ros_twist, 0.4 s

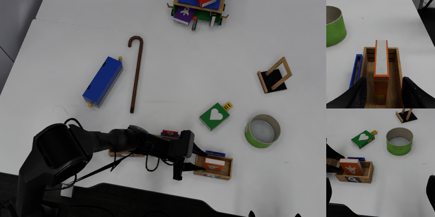R 101 -280 240, 84 17 -51, 14 -99 -9, 99. L 239 -114 72, -1 -88 -47, -100 0 2, 38. Camera 30 -37 944, 38 7 -92, 19 -98 0

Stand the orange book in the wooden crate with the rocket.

right_twist: {linear: {x: 0.000, y: 0.000, z: 0.000}, angular: {x: 0.00, y: 0.00, z: 0.00}}
right_gripper: {position: 0.099}
left_twist: {linear: {x: -0.001, y: -0.019, z: -0.013}, angular: {x: 0.00, y: 0.00, z: 0.01}}
left_gripper: {position: 0.038}
